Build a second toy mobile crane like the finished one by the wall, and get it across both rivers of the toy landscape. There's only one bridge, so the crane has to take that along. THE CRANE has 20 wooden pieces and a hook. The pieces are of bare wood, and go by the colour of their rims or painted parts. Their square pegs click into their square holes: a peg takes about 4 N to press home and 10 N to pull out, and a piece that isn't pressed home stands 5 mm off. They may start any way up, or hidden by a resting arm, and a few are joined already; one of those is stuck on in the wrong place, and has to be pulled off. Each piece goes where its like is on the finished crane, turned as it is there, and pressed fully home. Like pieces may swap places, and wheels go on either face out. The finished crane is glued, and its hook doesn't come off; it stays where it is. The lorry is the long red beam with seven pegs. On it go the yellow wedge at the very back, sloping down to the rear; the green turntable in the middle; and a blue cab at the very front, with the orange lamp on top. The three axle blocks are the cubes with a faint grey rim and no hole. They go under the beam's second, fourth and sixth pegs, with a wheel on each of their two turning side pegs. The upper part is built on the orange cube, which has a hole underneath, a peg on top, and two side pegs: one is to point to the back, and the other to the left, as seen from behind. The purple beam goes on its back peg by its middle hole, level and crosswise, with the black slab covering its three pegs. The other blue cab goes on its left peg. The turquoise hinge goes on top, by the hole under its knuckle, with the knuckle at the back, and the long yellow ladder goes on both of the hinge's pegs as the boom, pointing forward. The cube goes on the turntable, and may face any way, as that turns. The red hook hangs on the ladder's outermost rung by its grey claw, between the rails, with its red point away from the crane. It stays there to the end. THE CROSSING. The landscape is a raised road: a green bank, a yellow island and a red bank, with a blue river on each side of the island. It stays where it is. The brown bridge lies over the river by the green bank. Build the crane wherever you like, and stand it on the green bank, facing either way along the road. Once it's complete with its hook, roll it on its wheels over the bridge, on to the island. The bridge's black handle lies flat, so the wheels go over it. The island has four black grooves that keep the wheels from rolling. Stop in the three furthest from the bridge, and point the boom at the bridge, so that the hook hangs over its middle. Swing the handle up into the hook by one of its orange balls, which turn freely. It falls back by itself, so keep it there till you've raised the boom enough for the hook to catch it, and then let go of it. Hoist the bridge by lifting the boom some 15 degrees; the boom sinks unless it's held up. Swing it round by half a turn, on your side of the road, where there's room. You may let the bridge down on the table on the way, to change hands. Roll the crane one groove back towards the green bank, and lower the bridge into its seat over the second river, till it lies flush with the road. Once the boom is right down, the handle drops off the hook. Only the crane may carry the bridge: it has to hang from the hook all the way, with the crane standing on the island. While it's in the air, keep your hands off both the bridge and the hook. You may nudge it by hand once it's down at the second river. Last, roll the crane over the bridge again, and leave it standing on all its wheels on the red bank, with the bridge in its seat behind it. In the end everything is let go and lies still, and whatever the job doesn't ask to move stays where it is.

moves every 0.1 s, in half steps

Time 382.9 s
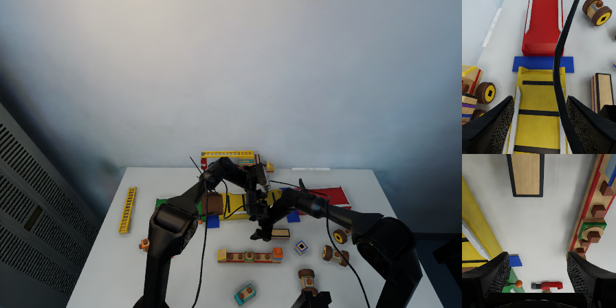C547 R513703341449586501499501400063 L526689375567572516514510401059

R501510476
R503518449
R505524426
R506518441
R503518443497500500500
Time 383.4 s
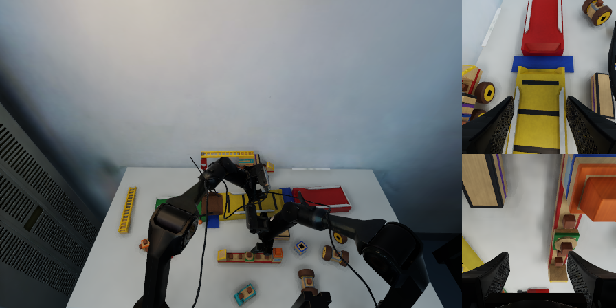C547 R514708330450587499500500400063 L526689375567573516514510401059

R497514449
R500512458
R493520470
R489522483
R490522490
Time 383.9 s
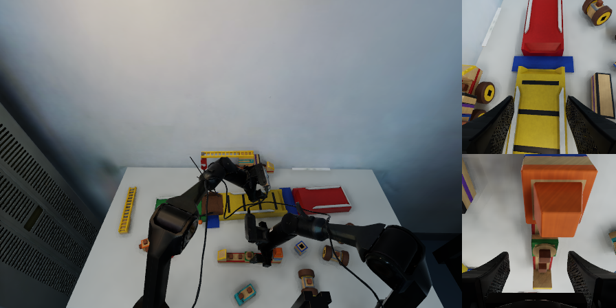C547 R512712324449586500500500400063 L526689375567573516514510401059

R492524494
R492522494
R492520494
R493518496
R494514497
